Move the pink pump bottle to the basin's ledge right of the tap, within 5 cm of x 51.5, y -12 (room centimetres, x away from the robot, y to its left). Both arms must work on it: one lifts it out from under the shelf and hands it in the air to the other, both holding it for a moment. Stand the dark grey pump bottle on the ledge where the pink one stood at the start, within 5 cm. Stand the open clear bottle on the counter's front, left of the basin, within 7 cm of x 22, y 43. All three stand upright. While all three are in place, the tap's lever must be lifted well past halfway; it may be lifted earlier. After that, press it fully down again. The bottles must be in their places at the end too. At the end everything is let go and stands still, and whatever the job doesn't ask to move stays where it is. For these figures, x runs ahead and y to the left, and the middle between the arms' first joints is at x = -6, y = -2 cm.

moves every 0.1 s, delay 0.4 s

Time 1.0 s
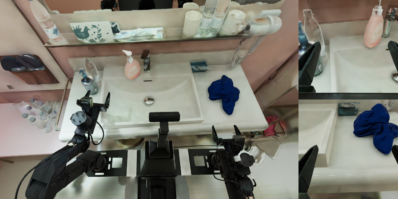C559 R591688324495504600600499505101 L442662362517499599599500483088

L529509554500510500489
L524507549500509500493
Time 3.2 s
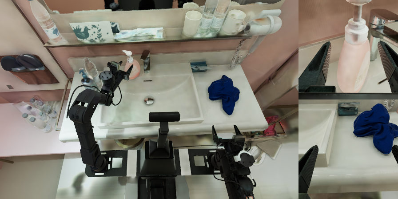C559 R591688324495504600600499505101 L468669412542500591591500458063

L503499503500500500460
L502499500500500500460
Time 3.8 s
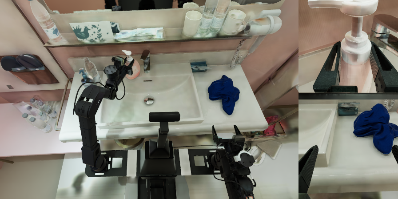C559 R591688324495504600600499505101 L471669419542500591591500458035

hold
hold
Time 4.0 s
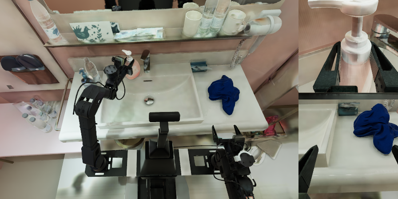C559 R591688324495504600600499505101 L471669419542500591591500458035

hold
R498488508500499500500 L499494498
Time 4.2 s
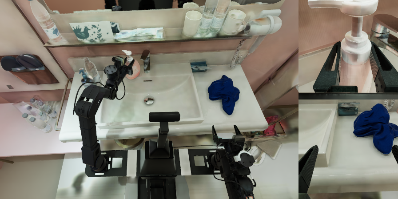C559 R591688324495504600600499505101 L471669419542500591591500458035

R496477517501497500500 L498489496500500499490
R491462529500495500500 L499488486
R485454537499491500500 L500488477
R484455547497491500500 L502485469502503499490
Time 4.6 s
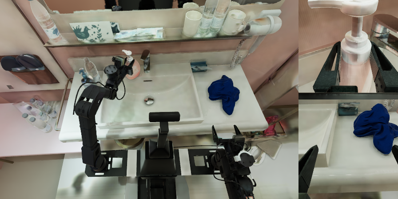C559 R591686325494502600600499506101 L471669419542500591591501458035

R478462553495487501500 L503484465502505499490
R471482554494483501500 L502480462503510499490
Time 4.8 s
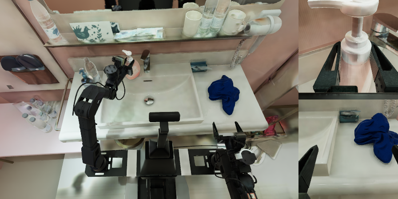C559 R588678329490499599599498510101 L471669417542503591591500458035

R468497554494482501500 L503476461503515498490
R455514549493474500495 L502472462503518498490
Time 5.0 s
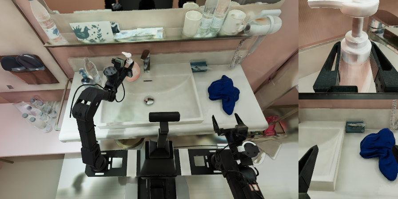C559 R585667336484496599599498515101 L471669412543505590590500457035

R442520545494466499495 L501471464504519499490
R438524543494464499495 L507473468504520499490
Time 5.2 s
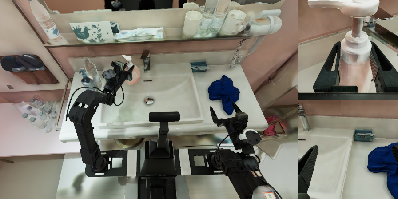C559 R579658344473494596596498527101 L473669404549506587587499451035

R437527544493464499500 L513476472503520500490
R433525545493462499500 L520478478503520500490
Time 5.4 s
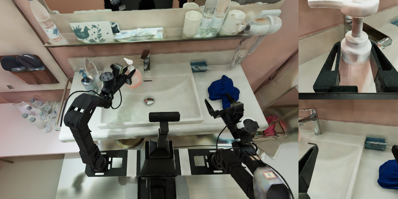C559 R571658352456495590590498544100 L475667397560507579580498440035

R431526545494461498500 L524477482504519499490
R429528543494463498500 L523479488505516499490
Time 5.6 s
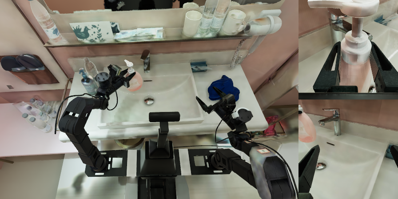C559 R559660358436496577577497564096 L477664390572507569570497428035

R428531541495466498500 L521484490503514499490
R433534531495475499495 L514487494503509499490
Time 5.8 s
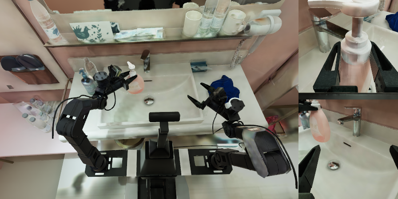C559 R547661363419497559559497581095 L480663385581509558559496419035

R440535521495484499495 L509487496504506499490
R456529510496490499500 L505488498504504499490
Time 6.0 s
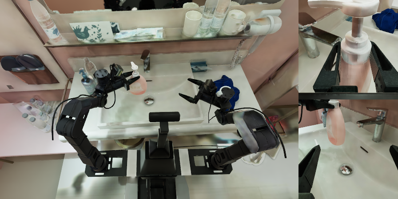C559 R535663369407498537537497593095 L485661382587509548549497413035

R470520505498493499500 L502489499503502499490
R485511502499497499500 L500489499504501499490
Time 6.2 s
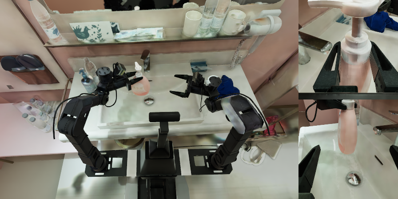C559 R522666375402498519519497598094 L488660381590509542543496410035

R494505501 L500489499504500499490
R498502500 L500488499504500498490
